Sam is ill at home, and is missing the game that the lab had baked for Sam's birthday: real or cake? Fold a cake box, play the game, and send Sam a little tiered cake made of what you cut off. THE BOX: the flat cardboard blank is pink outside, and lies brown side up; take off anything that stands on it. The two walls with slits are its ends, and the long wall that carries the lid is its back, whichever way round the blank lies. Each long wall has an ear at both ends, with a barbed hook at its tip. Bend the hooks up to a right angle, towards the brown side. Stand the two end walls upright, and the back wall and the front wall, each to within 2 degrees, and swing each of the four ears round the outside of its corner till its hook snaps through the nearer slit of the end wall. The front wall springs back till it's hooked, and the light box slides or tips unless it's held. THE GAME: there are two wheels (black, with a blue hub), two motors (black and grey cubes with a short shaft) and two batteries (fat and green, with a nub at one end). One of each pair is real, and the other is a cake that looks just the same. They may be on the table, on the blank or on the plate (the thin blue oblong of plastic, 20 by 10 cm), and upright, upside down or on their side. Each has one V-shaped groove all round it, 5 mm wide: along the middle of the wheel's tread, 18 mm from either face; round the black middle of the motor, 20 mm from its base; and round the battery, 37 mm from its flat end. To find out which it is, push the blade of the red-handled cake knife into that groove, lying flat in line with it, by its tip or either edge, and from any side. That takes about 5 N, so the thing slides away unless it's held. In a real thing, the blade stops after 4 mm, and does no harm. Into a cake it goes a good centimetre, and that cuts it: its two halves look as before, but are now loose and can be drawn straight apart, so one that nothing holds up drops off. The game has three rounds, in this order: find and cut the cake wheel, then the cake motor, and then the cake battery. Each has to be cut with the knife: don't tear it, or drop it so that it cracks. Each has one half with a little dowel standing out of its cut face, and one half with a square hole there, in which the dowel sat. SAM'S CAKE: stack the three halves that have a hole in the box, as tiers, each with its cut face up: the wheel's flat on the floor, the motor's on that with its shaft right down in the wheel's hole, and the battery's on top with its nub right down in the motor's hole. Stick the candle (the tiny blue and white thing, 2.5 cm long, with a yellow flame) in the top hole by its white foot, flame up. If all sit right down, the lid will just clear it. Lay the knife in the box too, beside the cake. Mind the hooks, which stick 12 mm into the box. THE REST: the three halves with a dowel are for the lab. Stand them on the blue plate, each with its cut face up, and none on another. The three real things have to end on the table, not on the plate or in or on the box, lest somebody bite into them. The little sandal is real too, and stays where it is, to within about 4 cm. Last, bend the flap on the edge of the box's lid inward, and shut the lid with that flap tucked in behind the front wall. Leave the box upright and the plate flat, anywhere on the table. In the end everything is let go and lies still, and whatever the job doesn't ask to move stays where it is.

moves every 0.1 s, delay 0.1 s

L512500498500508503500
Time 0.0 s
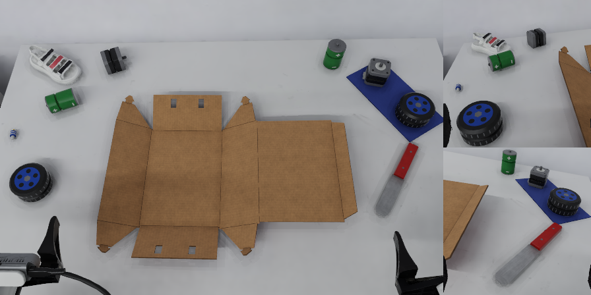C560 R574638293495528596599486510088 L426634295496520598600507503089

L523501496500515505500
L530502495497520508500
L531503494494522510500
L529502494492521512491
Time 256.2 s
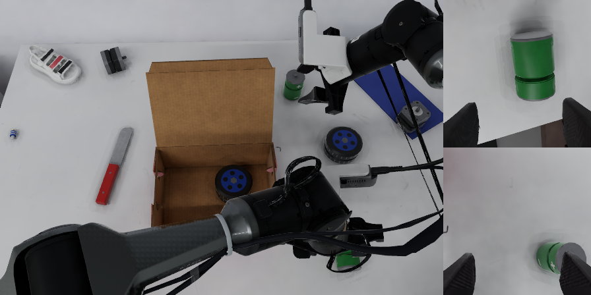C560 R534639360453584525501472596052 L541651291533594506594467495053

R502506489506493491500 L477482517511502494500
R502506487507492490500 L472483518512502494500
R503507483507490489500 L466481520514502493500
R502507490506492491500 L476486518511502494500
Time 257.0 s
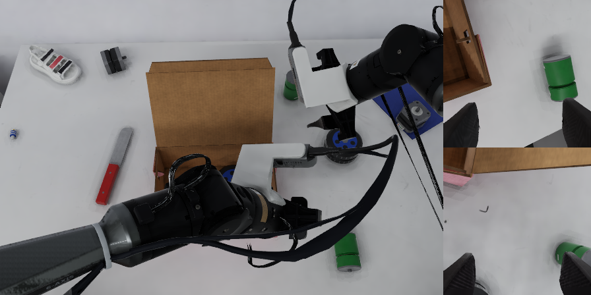C560 R535639346462589526477463590052 L521639297546585524589457482053

R503509490506492491500 L476492520513500496495
R504511488506491489500 L472494521515500496495
R504512485507490488500 L466495523517500495500
R504511492506492490500 L476496521514500496500
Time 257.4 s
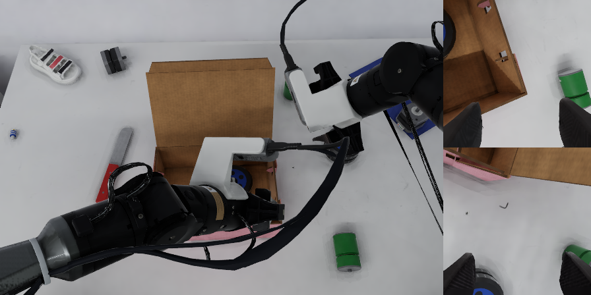C560 R536638340466590527465461585052 L510636301550579534586456476048

R504511492506492490500 L476497521514499497500
R505512490506491489500 L473498522514498498500
R505513486507489488500 L466498524516497498500
R504512492506491490500 L476499521514498499500
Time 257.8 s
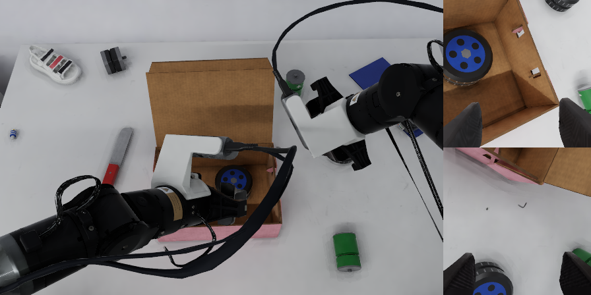C560 R537639333471591529454460579052 L499635305552573545585456472048

R504512492506491490505 L476501520514498499500
R505513490507490489505 L473502522515497500500
R506514487507489487500 L466503524516496501500
R504513494506491489500 L476502521513497501500
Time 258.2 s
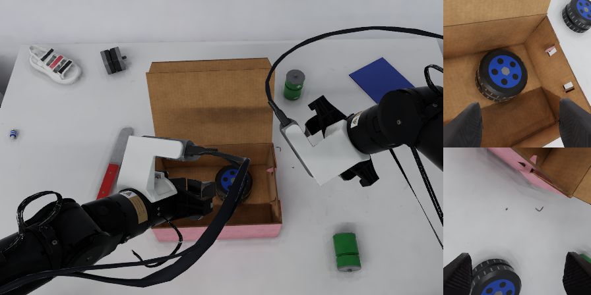C560 R538639326475592531443460572056 L488636309550566556586460470048

R504513494506491489500 L476504520513497502494
R505514492507490489500 L473506522513496503494
R505514488507489488500 L467508524515495505500
R504513494506491489500 L477505520512496504500
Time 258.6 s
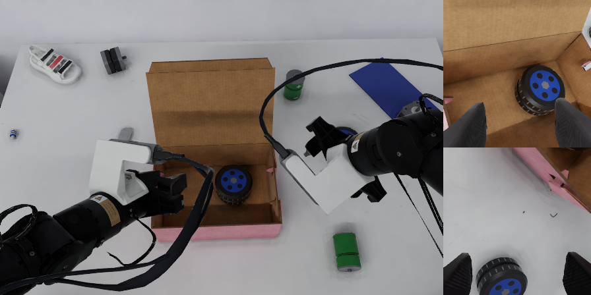C560 R539641320480592533433462564056 L477638314545560566589465470043

R504513494506491489500 L477507519511496505500
R505514493507490488500 L473510521510494506500
R505515490508488487500 L466514523511493507500
R504514495506490489500 L475510520509494505500
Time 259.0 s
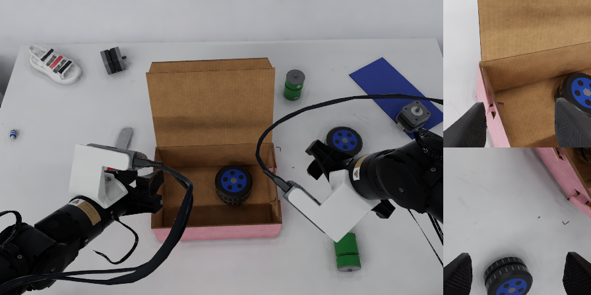C560 R541642313484592536424465555056 L467641317538556574592475471043

R503513495506490489500 L476514520507495506500
R504514493507489489500 L473519520506495508500
R504515490507487487500 L467523522505494510500
R503513495506489489500 L477518518504496508500
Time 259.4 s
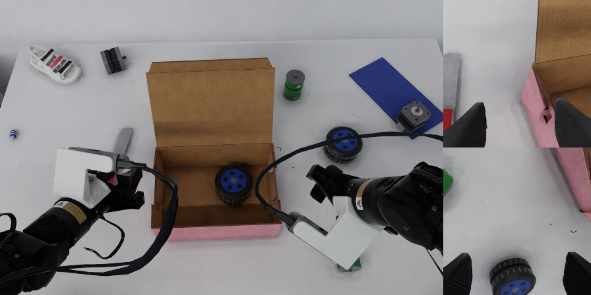C560 R542643307488591540416469546056 L457646321528554579596482478043

R503514493507488488500 L478519517504497508500
R505516487508486486500 L476523518503497509500
R504516489507486486500 L477522516502497508500
R506517486508484484500 L481521515502498507500
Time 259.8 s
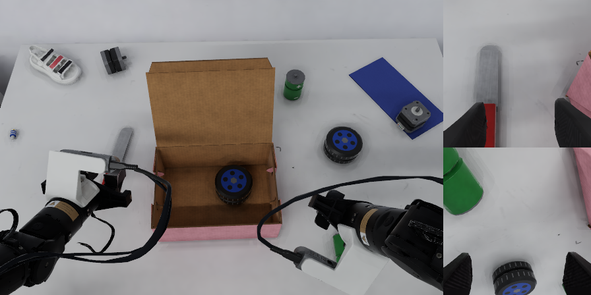C560 R544646300491589544410474534056 L448652325519555581598491483043

R507518484509483483500 L484519514502499506500
R507516488507486484500 L489514512502500505500
R508515491507488485500 L495508509502500503500
R508514493507488485500 L498504507
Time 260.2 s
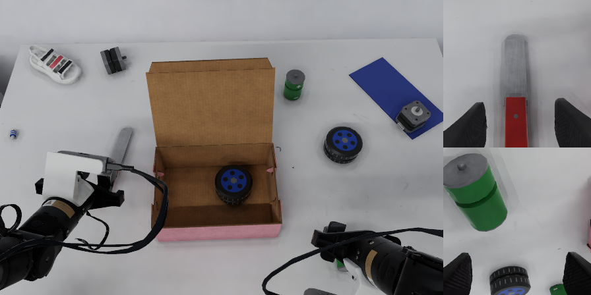C560 R546649293493587549404481520056 L443657327514557581599497484043

R508515494506488485500 L499503507
R507513496506490485500 L499503507
R506511499506491486500 L500503507
R506509501506492487500 L500503507
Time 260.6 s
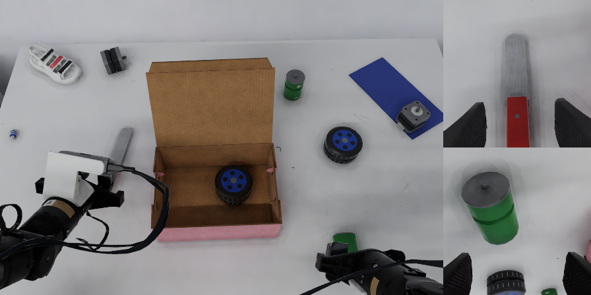C560 R547651288493585552402486511056 L443658327514557581599499484043

R506508503506492487500 L500501506
R506508503506492487500 L499499504
R506508503506492486500 L500498503
R506508503506492486500 L500499502
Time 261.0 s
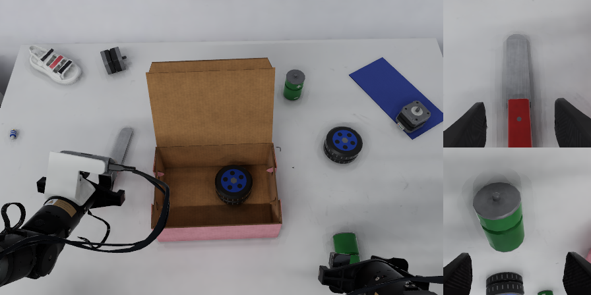C560 R549653286494585553401489506056 L442658328514556582599499484043

R505506505506494487500
R505505508506495489500
R504504510505495489500
R504503510505495489500
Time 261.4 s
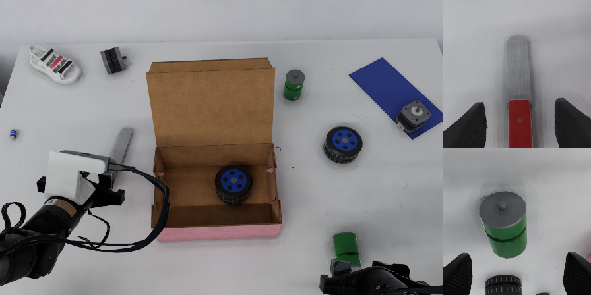C560 R549654284495584554400491504056 L442658328514556582599499484043

R503503510505495489500
R503503510505495489500
R502502509505496491500
R502502507504497492500
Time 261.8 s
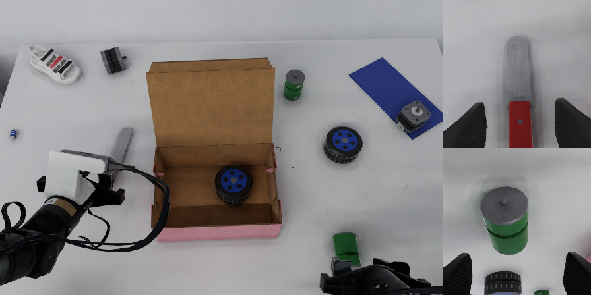C560 R549653285496583555400494503056 L442658328514556582599499484043

R502502505502498495500
R502501503501499497500
R501501501
hold
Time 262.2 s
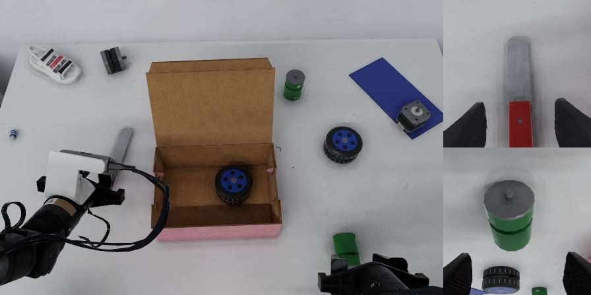C560 R550654286499582557400499500056 L442658328514556582599499484043

hold
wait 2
R503510504 L501508506
R505520508500499500500 L503516511
R503525510 L503519514
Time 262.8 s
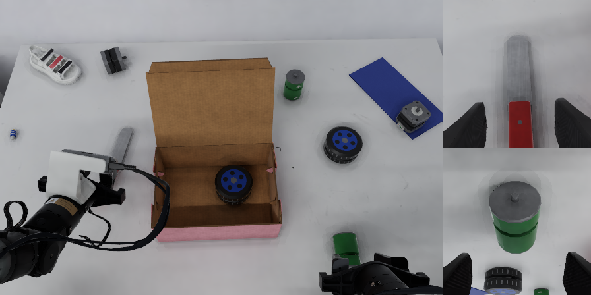C560 R551656287501582558400501500056 L443660329514556582599499484043

R498523509 L503517513
R496519507 L502513511
R496512504 L501507507
R497510503 L500505506
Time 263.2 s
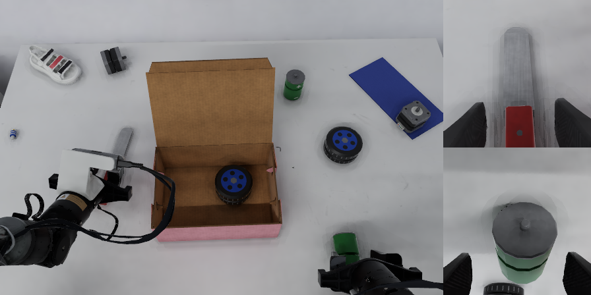C560 R552663290500582558400501498056 L443666333514556581599499484043

R498509503 L500505505
R499509503 L501505505
R499508503 L501504505
R499508503 L500503505
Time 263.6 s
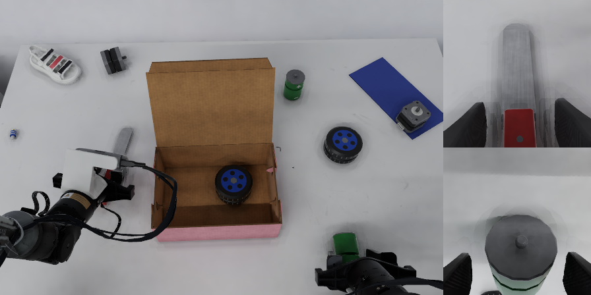C560 R551666291499582558400501497056 L444669335514556581599499484043

R500508503 L500503505
R500507503 L500503504
R500503502 L500501503
hold
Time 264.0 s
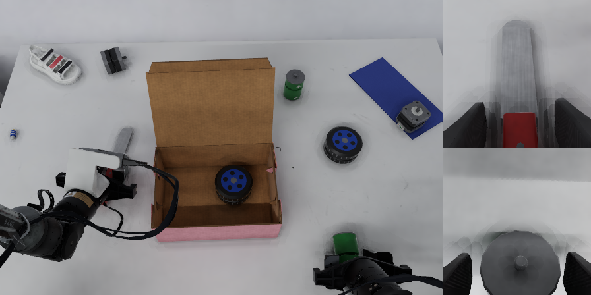C560 R551669292499582557400502497056 L444671336514556581599498484043

L500497500
L500497500
L499498500
L500498499
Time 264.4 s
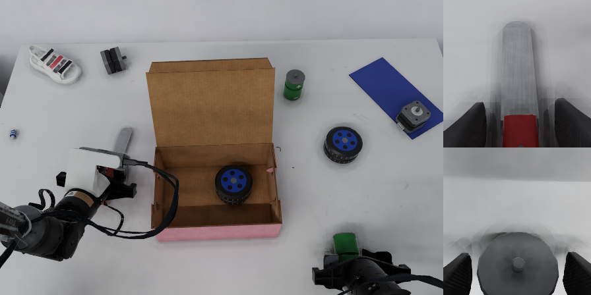C560 R551669292499582557400501497056 L444671336514556582599499484043

L500498499
L500498499
L501498499
hold
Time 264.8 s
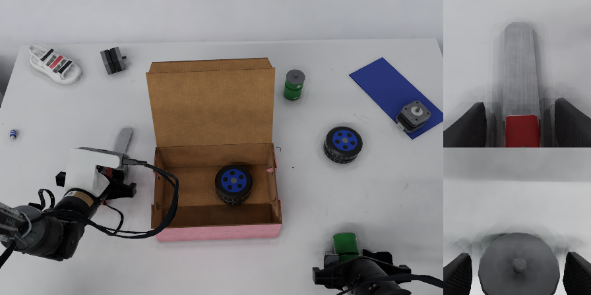C560 R551670292499582557400501497056 L444671337514556582599499484043

hold
hold
hold
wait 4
R500500500501500499460 L500500500499500500460
